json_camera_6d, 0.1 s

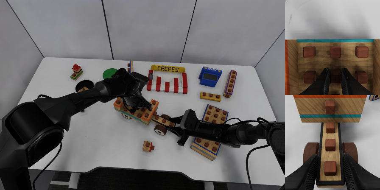R 113 117 686, -77 -6 63, 46 -74 49, 31. L -25 41 705, 11 36 93, 89 39 -25, 15. Camera 695, 0 -56 -83
{"right": {"position": [0.113, 0.117, 0.686], "rotation": [-0.436, -0.669, -0.602, 0.461, -0.741, 0.489], "gripper": 0.031}, "left": {"position": [-0.025, 0.041, 0.705], "rotation": [0.451, -0.849, 0.276, 0.886, 0.388, -0.254], "gripper": 0.015}}

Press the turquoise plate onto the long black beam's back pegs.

{"right": {"position": [0.113, 0.117, 0.686], "rotation": [-0.435, -0.670, -0.601, 0.462, -0.739, 0.490], "gripper": 0.000}, "left": {"position": [-0.025, 0.040, 0.703], "rotation": [0.451, -0.849, 0.276, 0.886, 0.388, -0.254], "gripper": 0.025}}
